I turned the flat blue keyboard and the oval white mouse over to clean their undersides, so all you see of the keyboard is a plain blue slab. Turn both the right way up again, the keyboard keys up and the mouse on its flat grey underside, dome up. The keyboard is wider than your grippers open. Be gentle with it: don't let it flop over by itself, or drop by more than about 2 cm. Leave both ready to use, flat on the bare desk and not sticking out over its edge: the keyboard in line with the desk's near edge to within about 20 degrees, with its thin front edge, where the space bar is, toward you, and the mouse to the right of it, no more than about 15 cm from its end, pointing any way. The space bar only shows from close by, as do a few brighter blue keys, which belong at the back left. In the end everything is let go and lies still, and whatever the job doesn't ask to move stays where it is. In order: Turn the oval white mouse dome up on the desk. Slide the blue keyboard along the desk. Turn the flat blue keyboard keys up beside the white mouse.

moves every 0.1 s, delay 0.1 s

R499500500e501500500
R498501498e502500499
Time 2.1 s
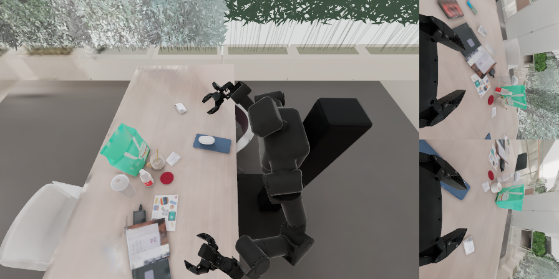C556 R485757491422557474467498594108e595750456 L474757274426557536545501589109e593742284

R495503495500502501500e505499498
R493505492501503501500e508499497
R494507488501502501500e510499496
R493509485500503501500e511498496
R493511484500504501500e513498495
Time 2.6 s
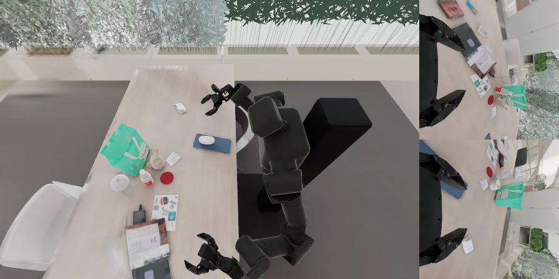C556 R481758489419555479472496596108e598749455 L474757274426557536545501589109e593742284

R494512481500504501500e514497495
R495514478499505500500e516496495
R498516476498506499500e516496495
R501517474499506499500e517495494
R504518473499506498500e518495493
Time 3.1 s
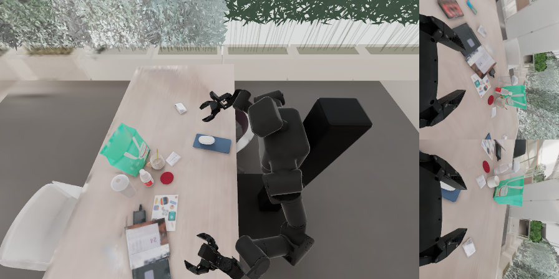C556 R478764480416554488483496598108e605747453 L474757274426557536545501589109e593742284

R507520471498506497500e517494493
R510520471497507496500e517494494
R514520470497507495500e517493494
R517519471498506495500e517493493
R519518471498505495500e517492493
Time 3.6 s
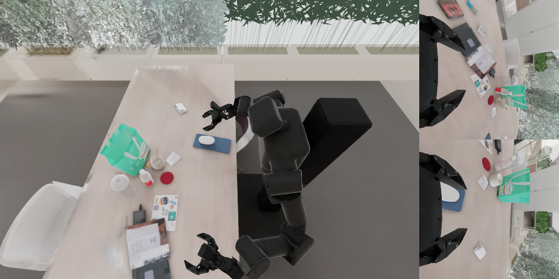C556 R482773468418558498497498600108e613744450 L474757274426557536545501589109e593742284

R521517472498505494500e516492494
R522515474499505494500e514492494
R521513476499504494500e513493494
R521512478498504494500e511493495
R518509481499503495500e510494496
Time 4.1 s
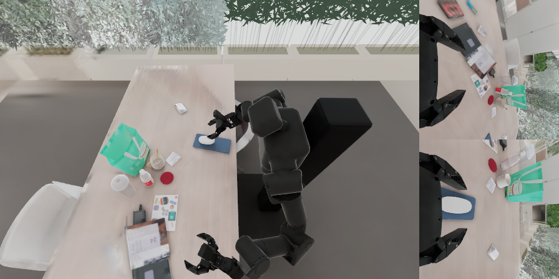C556 R492780457425566506507500600108e620741448 L474757274426557536545501589109e593742284

R516507485499502496500e509494496
R512505488499502497500e507496497
R508503493e505497498
R503501495e503498498
R501501498
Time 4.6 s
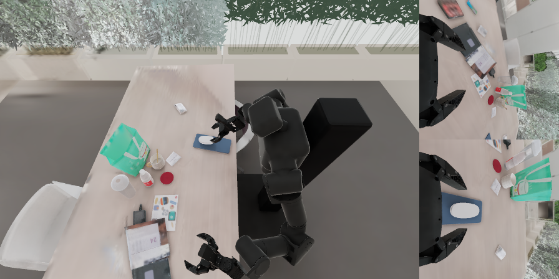C556 R498782452428569508511500599108e622739446 L474757274426557536545501589109e593742284

hold
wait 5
R495513503500501498495
R489527506500503495495
R490520505499502496500
R488514503499501498495e485506516
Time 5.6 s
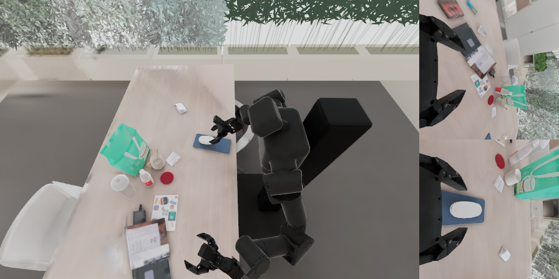C556 R496789453432573509513499599105e619742446 L474757274426557536545501589109e593742284

R488517505500502498500e486504520
R490514506
R490511501
R490510501
R491509502e491500516
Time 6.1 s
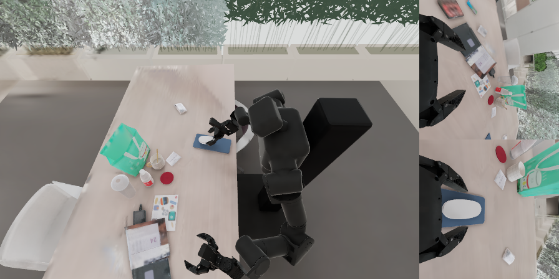C556 R491796454434574510515500599101e613744451 L474757274426557536545501589109e593742284

R494504501e494498518
R495504503
R494505501
R494504501
R495503501e494499512
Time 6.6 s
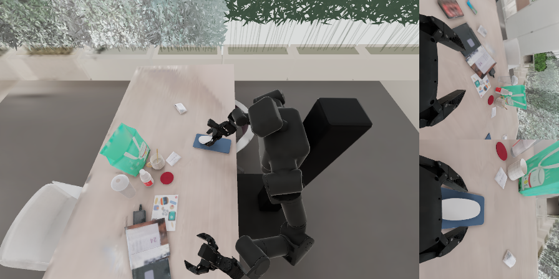C556 R489799455434574510515500599101e611744455 L474757274426557536545501589109e593742284

R495503501e495498514
R496504502
R495504501
R496502500
R498500500
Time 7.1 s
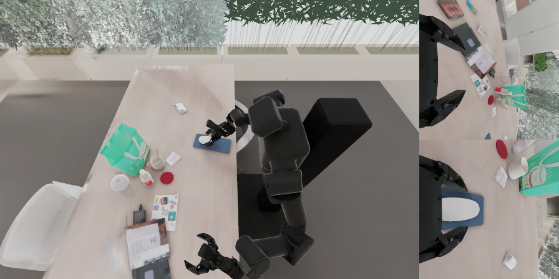C556 R487801455434574510515500599101e609744458 L474757274426557536545501589109e593742284

Re498498506
Re498498506
hold
hold
hold
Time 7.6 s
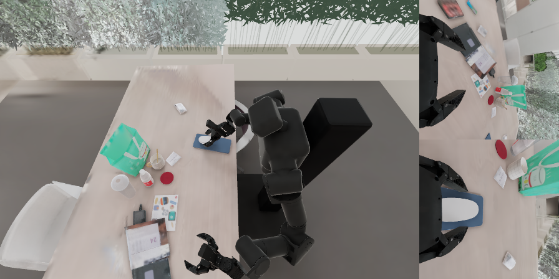C556 R486801455433574510515500599101e608743460 L474757274426557536545501589109e593742284

R500500501500500500460
R500500501500500500460
R500500500500500500460
R500500500500500500460
R500500501500500500460
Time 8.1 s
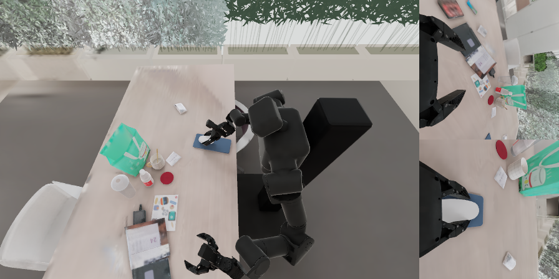C556 R486801454433574510515500599062e608743460 L474757274426557536545501589109e593742284

R500500501500500500460
R500500501500500500460
R500500501500500500460
R500494501
R500487501
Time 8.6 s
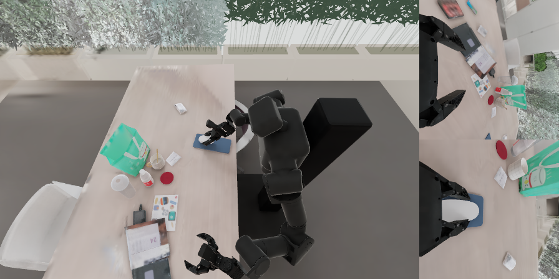C556 R487801455434574510514500599060e608743460 L474757274426557536545501589109e593742284

R498474500
R497466499
R495457500
R495453501e481508500
R493467502e486504504
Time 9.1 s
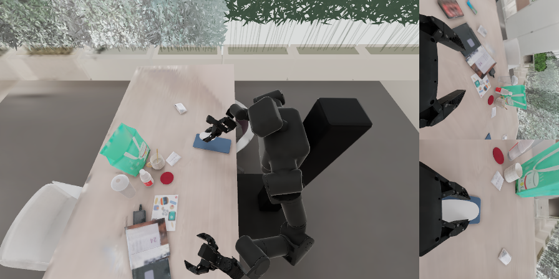C556 R488788454435576509514500599060e606745458 L474757274426557536545501589109e593742284

R494486503
R498497499
R498498498
R498498498
R498498498
R499499498
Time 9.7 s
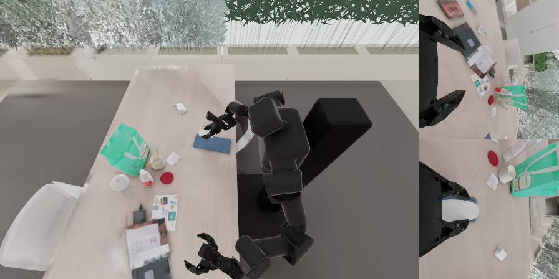C556 R487782455434574510515500599060e603746459 L474757274426557536545501589109e593742284

hold
hold
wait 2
R499500496499499500490e499501499
R496502485495497501490e499500500
R492504468489495502490e500500502
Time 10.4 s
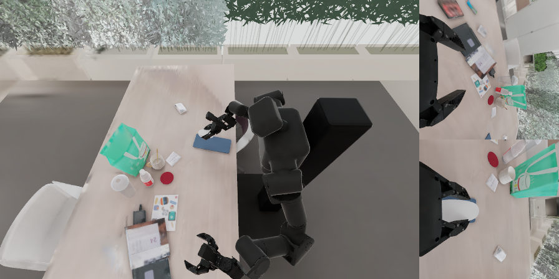C556 R486782453433574508513502599060e603746459 L474757274426557536545501589109e593742284

R491506454484493502490e500499503
R492505441479490503490e501498504
R493501433476489504490e502498505
R496497428473488504490e501497505
R500491426471488504490e501497506
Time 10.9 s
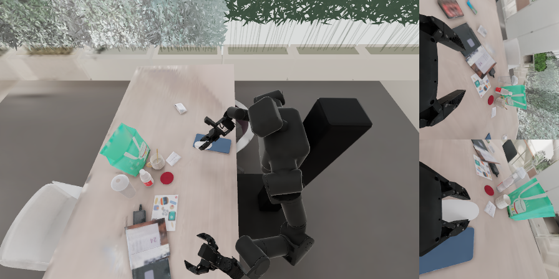C556 R481781424429565471496537593060e603745461 L474757274426557536545501589109e593742284

R503485429470489504490e501497506
R507480434469489505490e502496507
R509477444469491505490e503496507
R511476455470493505490e503496507
R512475465472495505490e503496506
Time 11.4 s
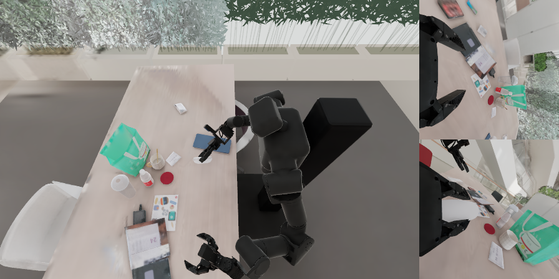C556 R482768391434527430474579555060e603744464 L474757274426557536545501589109e593742284

R513478476474497505490e503496506
R514481485476498505490e503496506
R514486493480499505490e503496506
R513489499483500504490e503496505
R512493502486501503490e503497504
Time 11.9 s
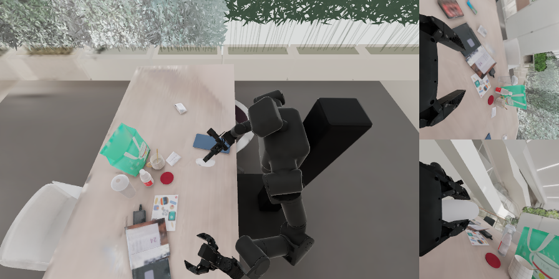C556 R487755382436486425462591515060e604742466 L474757274426557536545501589109e593742284

R511497504489501503490e502497504
R509499503492501502490e501498503
R505502502496501501490e501498502
R503502501e501499501
R501502501
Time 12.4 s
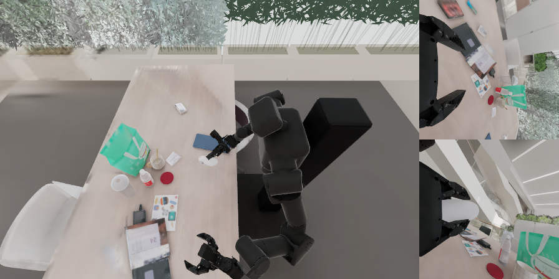C556 R491752383436472429458591502060e605741468 L474757274426557536545501589109e593742284

hold
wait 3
L504500515506502498500
L509500529512503496500
L508499528510503497500
L507499528510503497500
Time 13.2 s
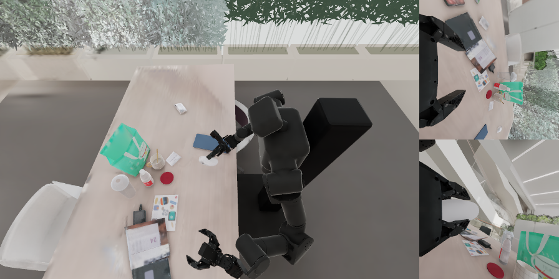C556 R491753383436472429458591502060e605741468 L476758281429556543547491588109e593743285

L509500534513504496500
L507499529511504497500
L508499528511503497500
L509499533513504496500
L508500529511504497500
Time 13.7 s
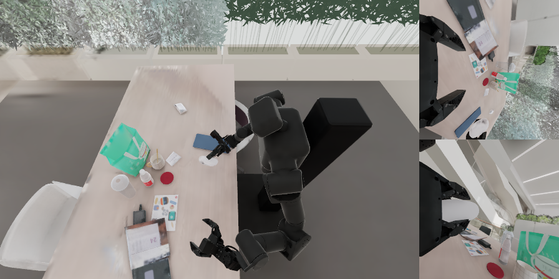C556 R491753383436472429458591502060e605741468 L481758296436550558551470581109e593745288

L507499528510503497500
L509499533513503496500
L508499529511504497500
L508499528511504497500e503501506
L510499533513504496500e504502507
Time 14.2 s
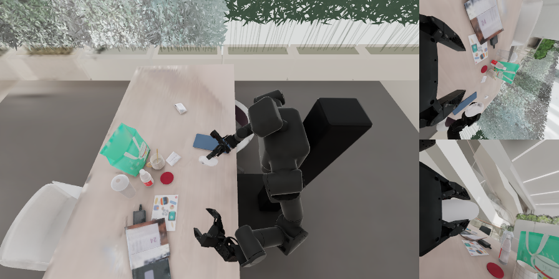C556 R491753383436472429458591502060e605741468 L485757311443540572553452570109e592748294

L509502526510503496500
L509502527511503496500
L510501532513503496500
L508500528511503496500
L508500529511503496500e505500505
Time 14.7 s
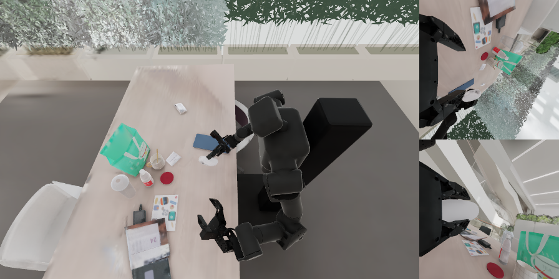C556 R491753383436472429458591502060e605741468 L489758326450528582553435555109e593749299

L509499533513504496500e507500506
L510503526510503496500
L509502527511503496500
L511501532513504495500
L510501528511504496500e507498503
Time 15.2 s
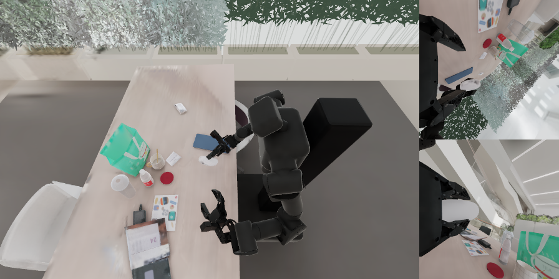C556 R491753383436472429458591502060e605741468 L494757341456514589551422537109e595750304

L509500528511503496500e509497499
L511503531512504495500
L510502528511503496500
L509500528511503496500
L510500532513504496500e506498503
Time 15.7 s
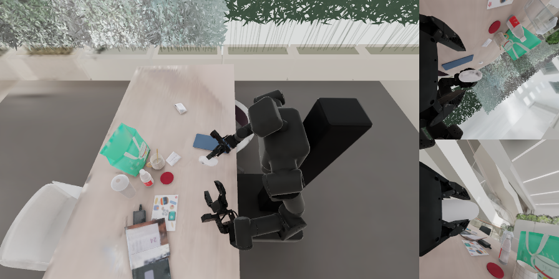C556 R491753383436472429458591502060e605741468 L498757355462498592547414518109e598750308

L508500529511503497500e506497495
L508505528507503496500
L507502533508503497500
L504500526506502498500
L502500524503501498500e501499497
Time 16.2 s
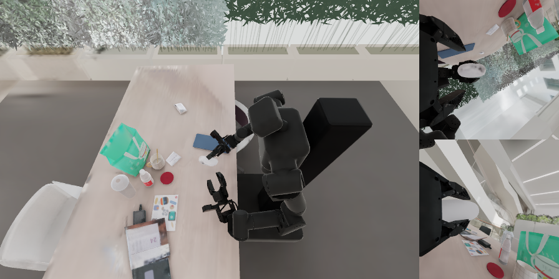C556 R491753383436472429458591502060e605741468 L501757370466484593543410501109e600750310

L499500525502500499500e500499492
L503502525
L503502515
L500501512
L499501512e497499487
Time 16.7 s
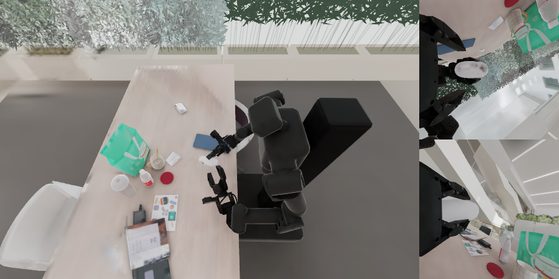C556 R491753383436472429458591502060e605741468 L501757380466482592542409498109e600750310

L499499513e496498482
L502503510
L501501509
L500500507
L499500506e495498483
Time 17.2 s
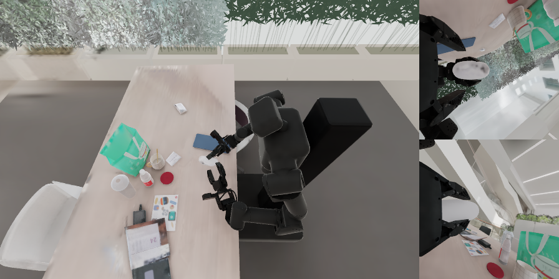C556 R491753383436472429458591502060e605741468 L501757385466482592542409498109e599749307

L499500506e494497478
L502503506
L501500506
L499500503
Le496499493
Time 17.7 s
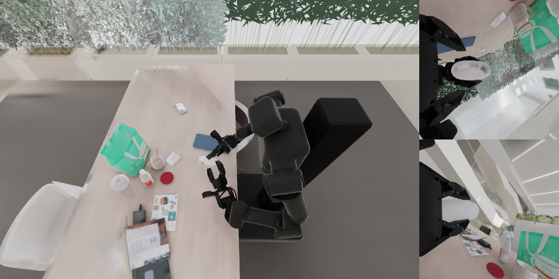C556 R491753383436472429458591502060e605741468 L501757388466482592542409498109e598749302

Le497499493
hold
hold
hold
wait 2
L500500500500501500460
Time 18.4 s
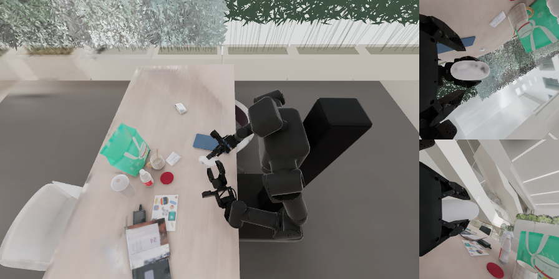C556 R491753383436472429458591502060e605741468 L501757388466482592542409498109e597748301

L500500500500501500460
L500500500500500500460
L501500500500500500460
L501500500500500500460
L501499500500500500460
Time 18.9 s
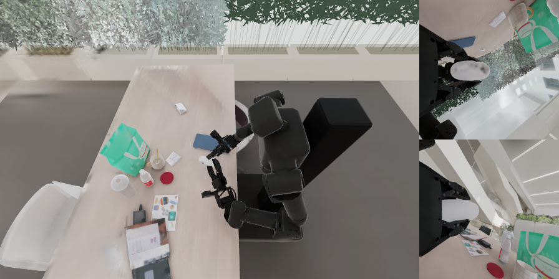C556 R491753383436472429458591502060e605741468 L501757388466482592542409498062e597749301

L501500500500500500460
L500500500500500500460
L500500500500500500460
hold
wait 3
R500500500500500500533
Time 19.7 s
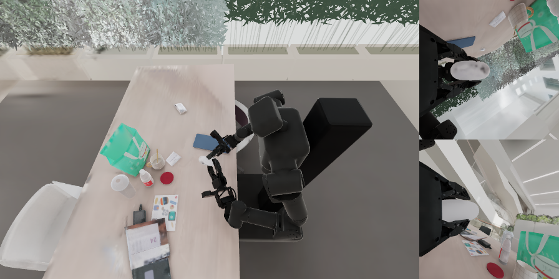C556 R491753383436472429458591502060e605741468 L501757388466482592542409498060e597748300

R500500500500500500533
R500500500500500500530
R500500500500500500514
hold
hold
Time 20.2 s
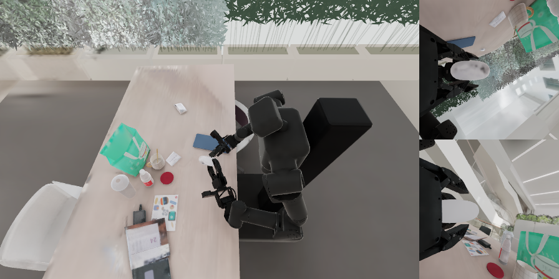C556 R491753383436472429458591502092e605741468 L501757388466482592542409498060e597748300

hold
hold
R509504512500500500512
R517508523501500500512
R521512529502500499510
R519512529506497500508 Le496497488
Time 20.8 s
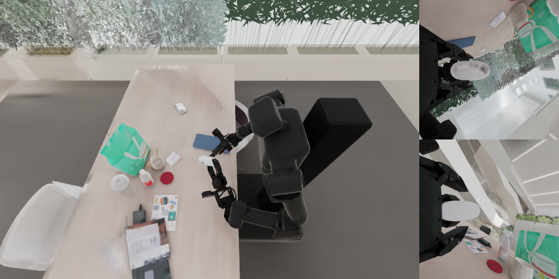C556 R495754389436472429457590502102e607737472 L501757388466482592542409498060e597748300

R516513529510494501505 Le496497486
R511512526514492502500 L503506498494501501490
R508512523516491502500 L503508496489501502490
R507510521517490502500 L504510493487501502490
R507510521517490502500 L505510493487501502490
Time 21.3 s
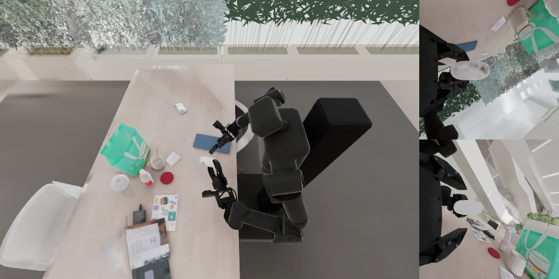C556 R502760402446487417454587516108e606725486 L502760387467492594543410507060e596747295

R507511521517490503500 L505510493487501502490
R507512521517490503500 L505509494487501502490
R507511521517491502500 L505509494487501502490
R507511521517491502500 L505509494487502503490
R507512521517490502500 L504509494487502503490
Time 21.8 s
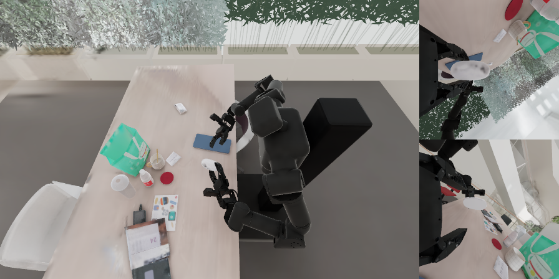C556 R505766413461511409446578532108e598711499 L504766384469514594546416527060e597744289

R507512522517490502500 L504509494487501502490
R507511522517490502500 L504508494487501502490
R508511521517490502500 L505508494488502503490
R508511521517490502500 L505507495488502503490
R507511521516490502500 L505508495487501502490
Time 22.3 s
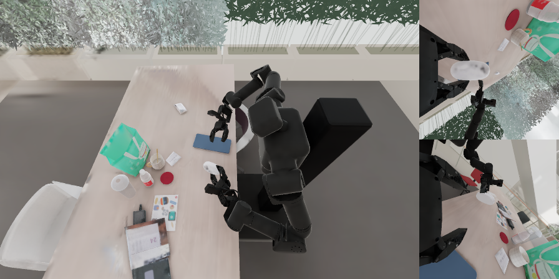C556 R508772424476538411437564544108e592698505 L507773380471535589550426546060e595742285

R506510521516490502500 L504507495487502503490
R506510521516490503500 L504507496488502503490
R506509520516491503500 L504507496488502503490
R507509520516491502500 L506507497488502502490
R506509520516490502500 L505507497488502502490
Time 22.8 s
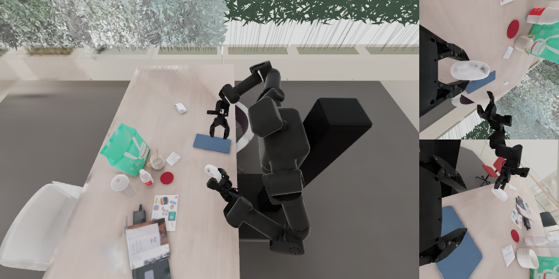C556 R512779435489563423426547549108e590693507 L509779376471555578553441561060e593743284

R506509521516490503500 L505506497488502503490
R506509520516490503500 L505506497488502503490
R507509520516491502500 L505506498488502502490
R507509520516491502500 L505507499488502502490e483502497
R507510520516490502500 L504506499488502503490e481500493
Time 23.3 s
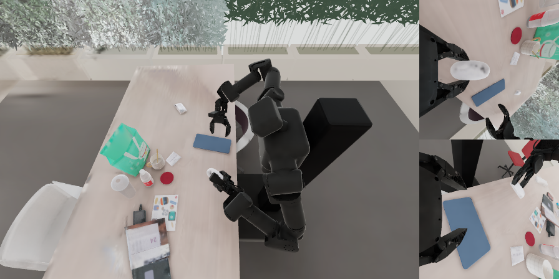C556 R515784447497583444416528546108e588690507 L511784373470572563556460572060e588745287

R507510519516490502500 L506509496488503502490
R508510519516490502500 L506509497488502501490
R508510519516490502500 L505509497488502502490
R508510519516490501500 L505508499489502502490e482502499
R508509517514491501500 L505509497489502501490e480498491
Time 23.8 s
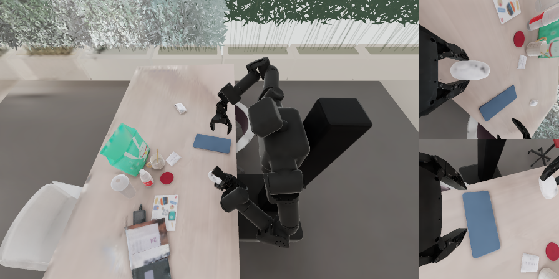C556 R518789458501596471408512537108e585688508 L513789370468583545559480578060e582749291

R507508514512492501500 L506510496490502500490
R507507511510494501500 L505507498492501500490
R505504505505496500500 L504504500496501500490e486494486
R505504504504497499500 L504504500497501500490e484491479
R504504506505497500500 L503505495495501500490
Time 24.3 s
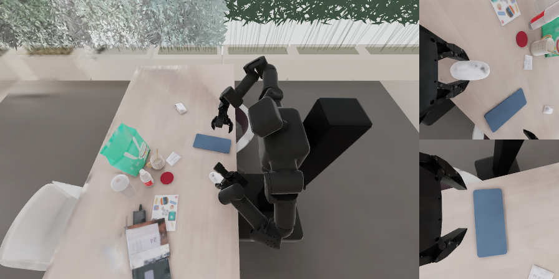C556 R520792465501599489404504528108e582686508 L514792368467588534561492579060e575748289

R504504505505497500500 L505504498496501499490
R504504504504498500500 L503504497496500500490e486492487
R503503504503497500500 L504504498e484490483
R504503504503497500500 L504504496497500499490
R504504504503498500500 L504503497496500499490
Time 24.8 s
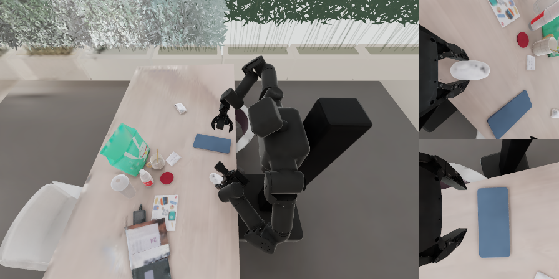C556 R520794468500600496403501524108e580686509 L515793367466590529562498579060e569746284

R504503503503498500500 L504504497497500499490e485492489
R503502502 L504504498e488491487
R503501500 L502503495
R502501499 L503501498
R502501499 L502501497
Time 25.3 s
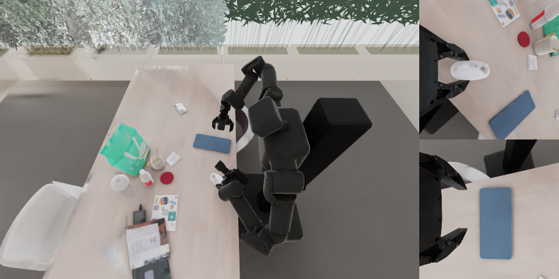C556 R521794469499600500402499522108e579686509 L515794367466590527562500578060e565744282

L502502497
L503502497
L502501498
hold
hold
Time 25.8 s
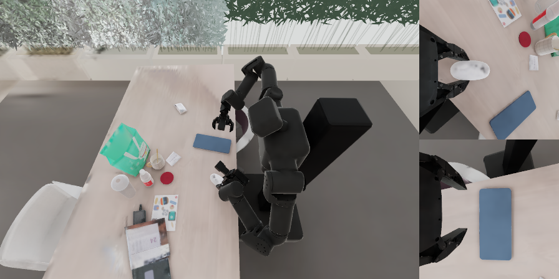C556 R521794469500600500402500522108e578686509 L516794367467591527562499579060e565744282

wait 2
R498515500 L500509500
R495530500 L499517500
R496522502 L501514499
R497518502 L502515500e499497495
R498524500 L500519500e499497495
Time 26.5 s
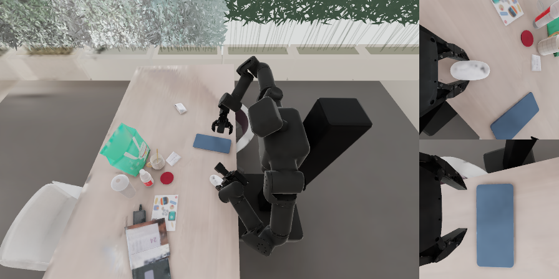C556 R520803469499600499402500522108e570685508 L515799367467591527561499579060e566744281

R500526501 L500516498
R502524502 L501509499
R501513501 L502504500
R501504501 L502502500
L501501500499500500529
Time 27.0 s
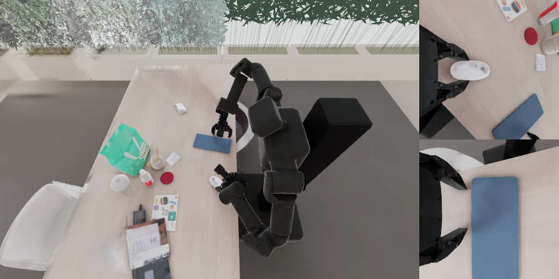C556 R520812469500600500402500522108e560685507 L515804367467591526562500579060e566743280

L501501500499500500529
L501501501500500500527
L500501500500500500513
hold
hold
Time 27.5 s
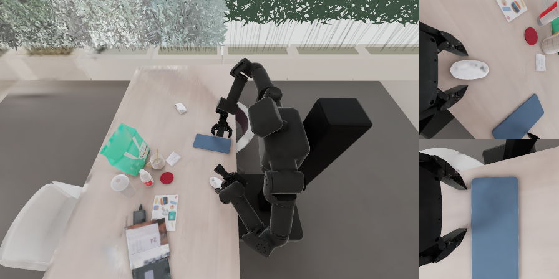C556 R520812469500600500402500522108e560685507 L515804367467591526562500579088e566743280

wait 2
L505488496500500500510
L509477493500500500510
L507475493500500501508
L503486496
L503489497500500500511e495494492
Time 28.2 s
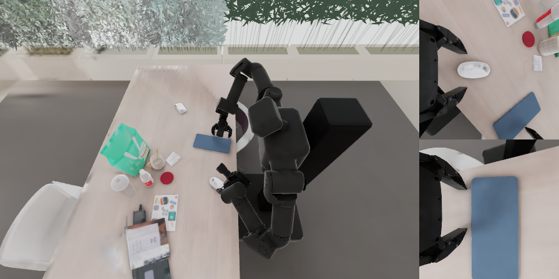C556 R520812469500600500402500522108e560685506 L518797365467591525561500579097e567742278

L504487497500500500510e494492490
L502487497501500501509
L503489498
L503491498
L502493498
